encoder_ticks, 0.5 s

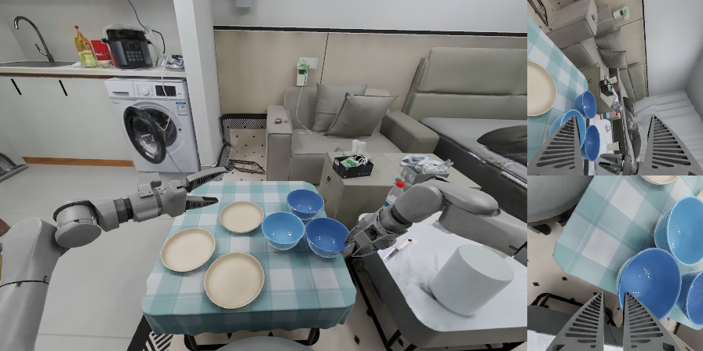R joints -34 -66 -25 -107 -24 6 68, 516 -293 113, 31 19 -93, 80 48 36, 32. L joints 46 24 -21 -96 -120 71 24, 577 151 325, 63 -76 -17, -8 -29 95, 119. Base. Camera 44 21 713, 84 -1 -55, 0 -100 2
1656,1292,1763,829,1775,2112,2824,32,2568,2319,1807,953,683,2850,2325,119,0,0,2048

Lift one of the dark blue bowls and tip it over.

1766,1349,1629,921,1739,2122,2811,0,2568,2319,1807,953,683,2851,2325,120,0,0,2048
